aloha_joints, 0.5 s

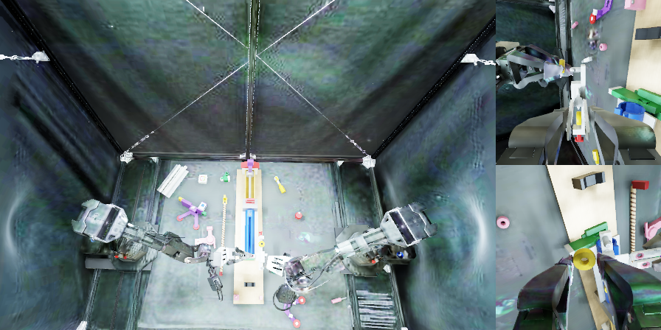R joints 19 -7 30 -16 45 -49, -85 -98 154, 5 39 -92, 17 90 39, 22. L joints -14 0 43 -38 -23 121, -52 0 156, 1 -91 -42, 0 42 -91, 21. Camera -208 17 1216, 45 -1 -89, 2 -100 2
[-0.243, 0.002, 0.744, -0.671, -0.402, 2.109, 0.35, 0.336, -0.125, 0.517, -0.286, 0.783, -0.862, 0.37]

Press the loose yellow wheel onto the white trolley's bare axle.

[-0.243, 0.003, 0.746, -0.672, -0.404, 2.109, 0.00, 0.309, -0.113, 0.468, -0.243, 0.776, -0.996, 0.00]
